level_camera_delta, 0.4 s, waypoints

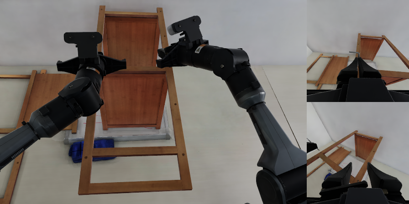R 79 464 535, -50 51 70, 82 2 58, 42. L -122 462 496, -11 38 92, 99 0 12, 3. Camera 860, 6 80 60, 100 -8 0

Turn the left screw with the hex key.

R502504512497514499501 L500503499500501500497
